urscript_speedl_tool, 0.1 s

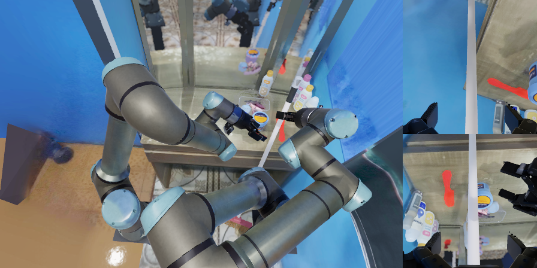R 354 651 514, 1 74 67, -99 -7 10, 87. L 278 796 534, 79 61 -8, -10 26 96, 88. Camera 939, 0 83 55, 100 0 0

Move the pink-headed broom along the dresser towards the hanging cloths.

halt
